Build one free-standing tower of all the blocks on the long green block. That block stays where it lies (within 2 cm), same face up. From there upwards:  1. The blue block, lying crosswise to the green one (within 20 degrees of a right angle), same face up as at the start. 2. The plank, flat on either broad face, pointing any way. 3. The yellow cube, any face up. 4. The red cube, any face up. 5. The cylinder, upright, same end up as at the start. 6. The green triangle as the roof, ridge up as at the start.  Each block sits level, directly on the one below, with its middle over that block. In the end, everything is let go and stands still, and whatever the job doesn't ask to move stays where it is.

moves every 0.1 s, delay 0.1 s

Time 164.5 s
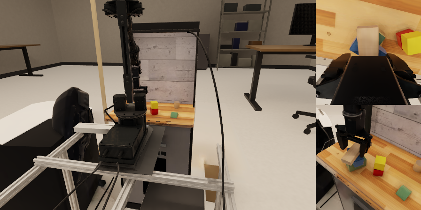C520 R476567445500600498400500501051

R505486503501517500500
R506487503501517500500
R509488504501518500500
R511490504501517499500
R513494503500518499500
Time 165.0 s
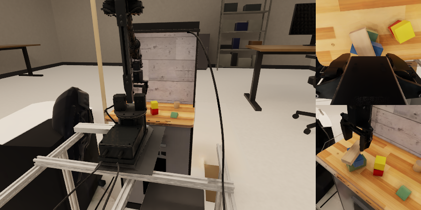C520 R478562446499600499405500531051

R513497503499518500500
R514499504500517500500
R514500505501518499500
R514500505502518499500
R514501504501517500500
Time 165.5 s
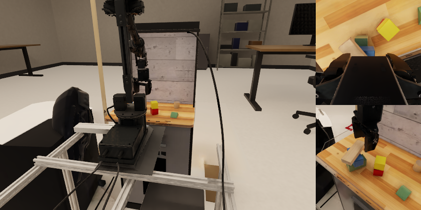C520 R483561447500600499419500559051

R514502503500518500500
R514503504500518500500
R514503504500518500500
R514503504501518500500
R513504504501518499500
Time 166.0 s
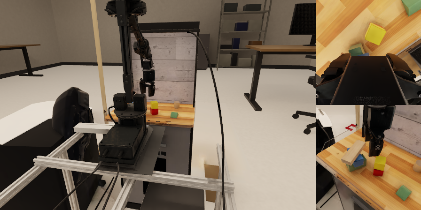C520 R488562448499600498441501581051

R513504503500518499500
R512504504501517500500
R513505504501517500500
R512507501500515499500
R509508499499511499500
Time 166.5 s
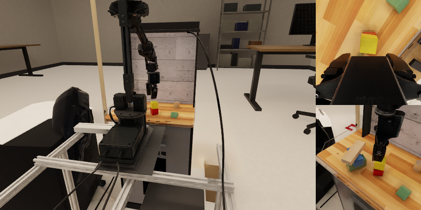C520 R493565449499600498468501595051

R507507498499508499500
R506507498499507499500
R506505498499505499500
R501501500499501501500
R497497502500499501500
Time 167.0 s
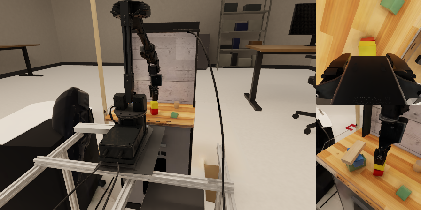C520 R495567449500600498479502598051

R498497502
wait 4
R500501503501499500500
R500504506502498500500
R499509503501498500500
R498513499499498501500
R498516498
R499516499
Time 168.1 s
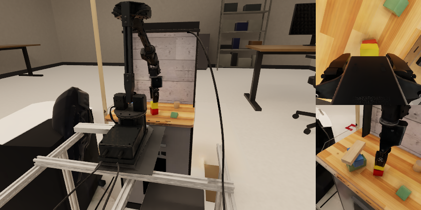C520 R496570450501600499477501597051

R499514497
R498512497
R497510498
R497510498
R497508498
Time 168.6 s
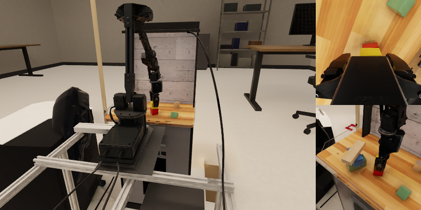C520 R496575450500600499477501597051

R499503498499500501468
R502499499500501500468
R502499499500501500480
R500500499499501500490
R500500499499500500490
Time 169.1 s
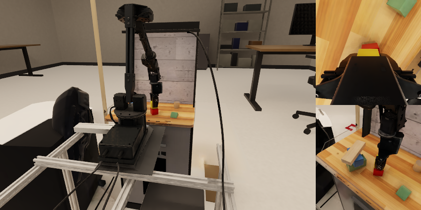C520 R495576450500600499477501597030

R500500500500499500490
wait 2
R499487501
R499473503501500500490
R488463501
R478457500503499499490
R470469495502498500490
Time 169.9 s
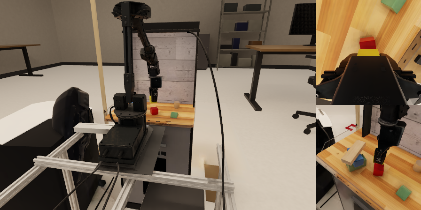C520 R493567448499600497478503598030

R468482494502497500490
R472490492
R478494492
R483502494499499500490
R487507495
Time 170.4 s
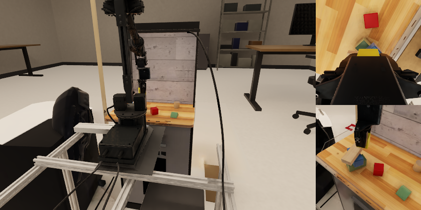C520 R482560447501600500477500597030

R489508496
R491508496
R491507498
R492506498499501500490
R494505498
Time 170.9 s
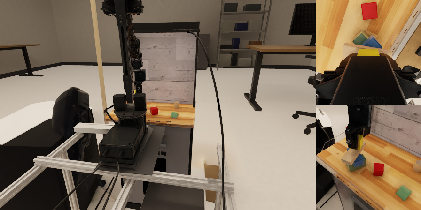C520 R478561445501600499477501597030

R498501499
R501498501500499501490
hold
hold
hold
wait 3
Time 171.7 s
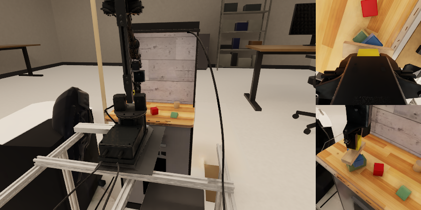C520 R477562445500600499478501597030

R498502499
R497505499
R496506499500499500490
R497505499
R498506498
R498507498
R498507498
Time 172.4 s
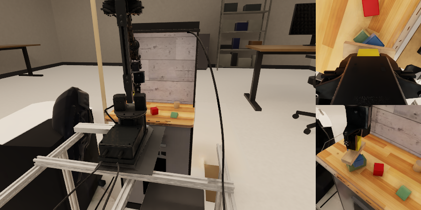C520 R477563446500600500477501597030

R498507499
R499507499
R499507498
R499506498
R500500500
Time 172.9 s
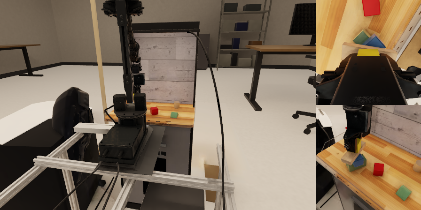C520 R477565446500600500478500597030

R500500500500500500490
hold
R500502499
R500501499500500500516
R500501499500500500516
R500502499499500500511
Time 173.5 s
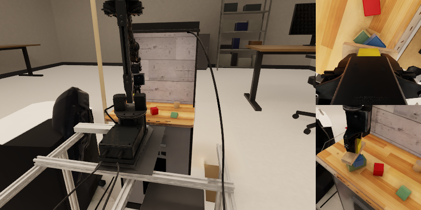C520 R476565446500600500478500597038

hold
hold
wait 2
R502485501501501500508
R504469503502501500508
R514466505502499499505
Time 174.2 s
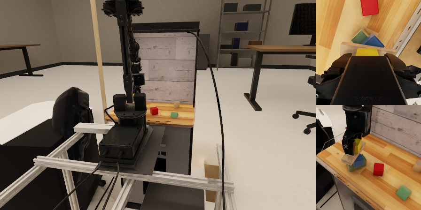C520 R476564445500600498477502597049

R525465509503498499500
R531490506501500499500
R532512505501501500500
R531521502499500500500
R526527501
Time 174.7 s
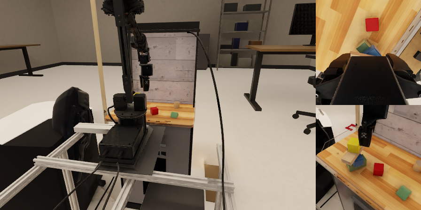C520 R487557448499600501472499596051

R520529499498500500500
R516527498
R510517499
R507514498499500499500
R505513498499498498500
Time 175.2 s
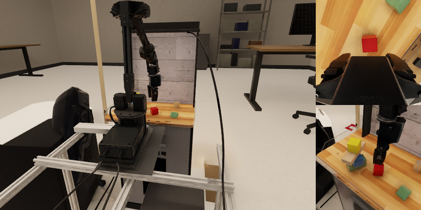C520 R494568449499600499471500596051

R505514497
R505512497499498499500
R505510497
R504509497499498499500
R504505498
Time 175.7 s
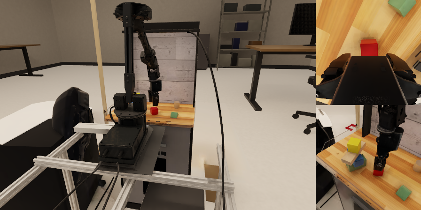C520 R495574449499600499469501595051

R500500500500501500500
R497496503
R498496503
R500497502
R501498502
R501499501
hold
R501498501
R501498502
R501498502
R501498501
R501498501
R501498501
R501499502
R501499502
hold
R501498501
R501498501
R501498502
R501499501
hold
R501498501
R500498501
R501498501
R501499501
R501499501
hold
R503506500501501500500
R505514498
R504518498500502500500
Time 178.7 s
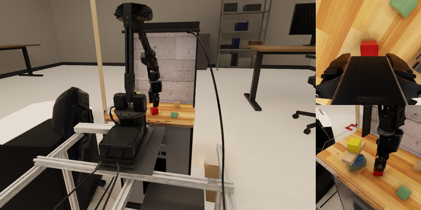C520 R495575449500600500468500595051

R502519496
R502513497
R499510497499500500500
R497508498499499500500
R496508499
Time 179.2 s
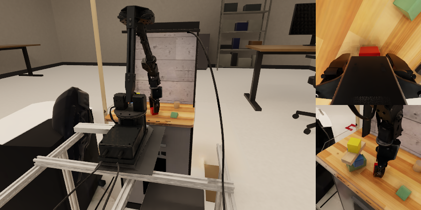C520 R495582449500600499468501595051

R495507500500498501500
R496505498
R500500499499500500468
R504497501500501499468
R503498502500501499480
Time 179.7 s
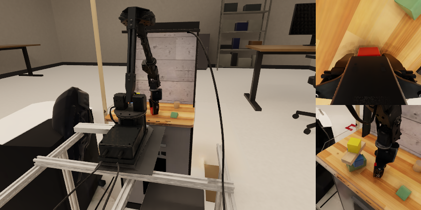C520 R495584449499600499468501595035

R502499501500501499490
R501499501500500500491
R501499501501500500491
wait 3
R502485502
R503471502501501499490
R499456505502499499490
R496446506503497499490
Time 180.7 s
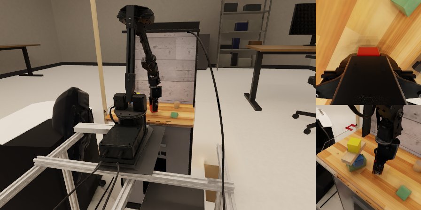C520 R494578448498600496468503595029

R489445504504498498490
R482447501503499498490
R473460499502498499490
R471474499503498499490
R473483498502498499490
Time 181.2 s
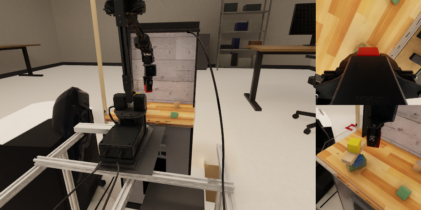C520 R487556448499600498469501595029

R479488498
R485498498
R488505498500499499490
R490507497
R492508496499499498490
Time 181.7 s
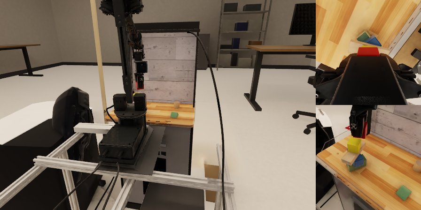C520 R479553447499600499469501595029

R493507497
R494506497
R495505498
R498500499
R500495501500500501490
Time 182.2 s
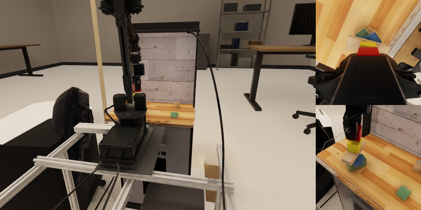C520 R477555446500600499469501595029

R500496501
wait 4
R498502501
R496504500
R495506499499498500490
R496505499
R497506499
R498507499
R498507499
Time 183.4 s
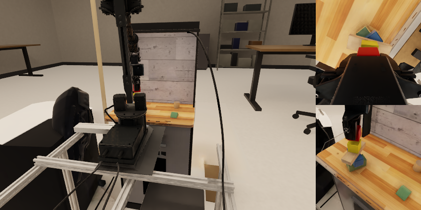C520 R476556446501600499468501595029

R498508498
R499508498
R499508498
R499508498
R499507497
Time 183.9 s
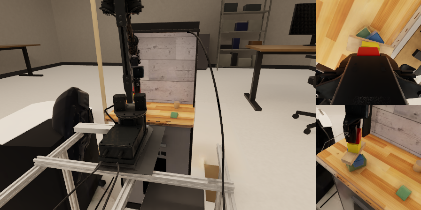C520 R476558446501600500467500595030

R499507497
R500500500500500500490
hold
R499502499
R500502499
R500502499499500500516
R500502499499500500516
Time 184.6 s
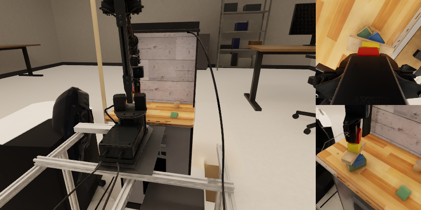C520 R476558446501600500467500594031

R500502499500500500511
R500502499
R500502499
R499502499
R500502499
R503484501500501500509
R505466502501502500509
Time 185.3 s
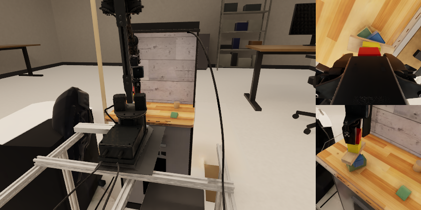C520 R476558446501600500467501594045

R517463508500501500505
R528462514
R534487515501503500500
R534508515501503500500
R533517514
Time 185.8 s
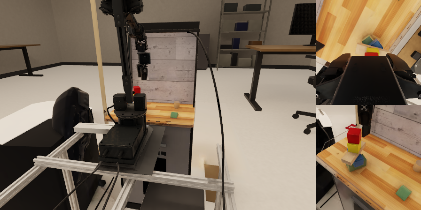C520 R484545451500600500468500595051

R523512510
R523513509
R527517511
R532521512
R523514507
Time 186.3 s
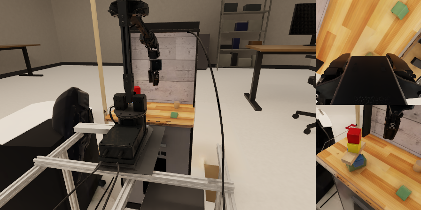C520 R496553456499600499468500595051

R523514508
R527517511
R532521512
R522515506
R522515507
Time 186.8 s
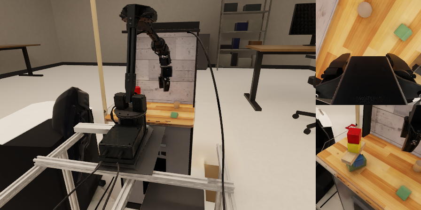C520 R508561461499600499469501595051

R527518511
R529521510
R521516505
R517513504500500499500
R516512504
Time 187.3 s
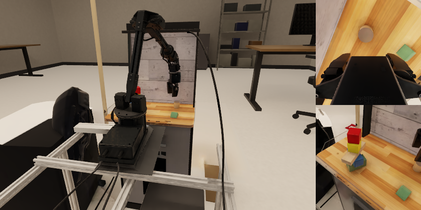C520 R517568465498600499469500595051

R516512504500499498500
R514511503
R512509502
R509507501499499499500
R504503500
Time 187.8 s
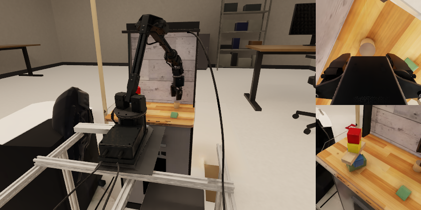C520 R522573467500600499467501595051

R499501499500501500500
R496500499499501501500
R494500499499501502500
R495500499
R499499500
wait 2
R503509498
R506517497
R504514496
R502515496
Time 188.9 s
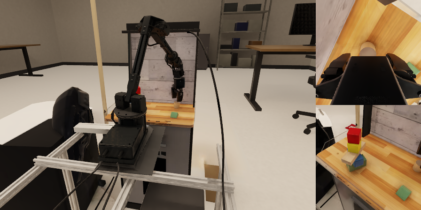C520 R523576468500600499467501594051

R502516497
R501515497
R501513496
R501511496
R501511496
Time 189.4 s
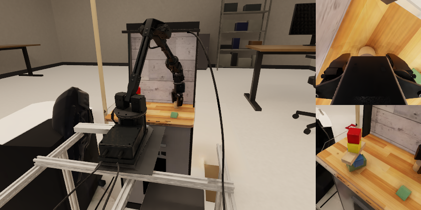C520 R523581467500600499467501594051

R501509496
R499503499499500500466
R497498502500500500466
R498498501500500500479
R499499500500500500491
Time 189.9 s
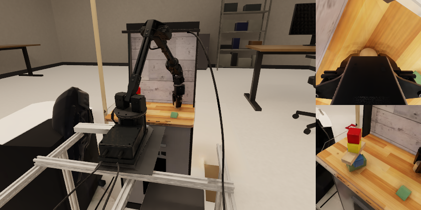C520 R523583467500600499467501594028

R500500500500500500491
R500500500500500500491
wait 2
R500485501
R500470501500499500490
R489459495
R478451493501498499490
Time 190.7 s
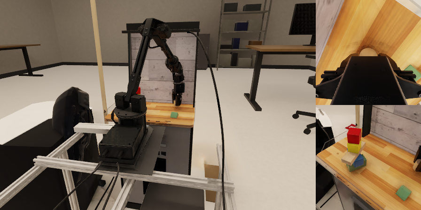C520 R522578466499600497467503594028

R466455488
R457463484
R459472484
R465477486
R466481487
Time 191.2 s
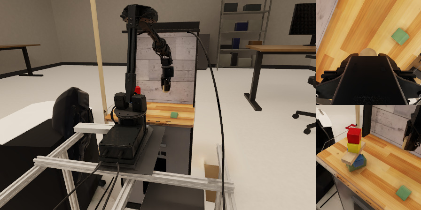C520 R507560460500600498466502594028

R478488492
R478488491
R472486487
R467482485
R478488492
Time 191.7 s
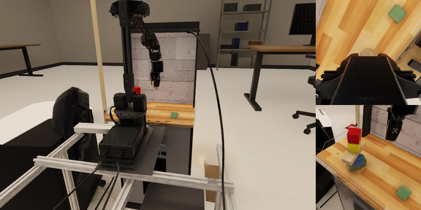C520 R495553454501600498466503594028

R477489491
R473488487
R471486487
R477489491
R481497492501500501490
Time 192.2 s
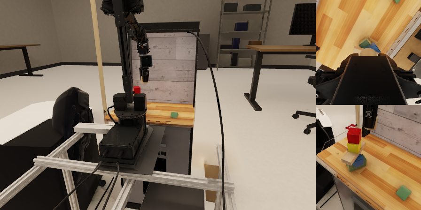C520 R484547450501600499466502594028

R483503493
R485504494501501501490
R487503496
R489502497
R490502497501500501490
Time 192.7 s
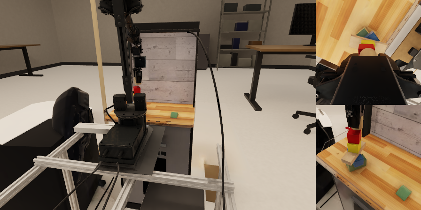C520 R478547446500600497468502595028

R492501498
R498500499
R503499500500499499490
R505499500499499499490
R503499500
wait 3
R502503500
R503505501
R503506500500501500490
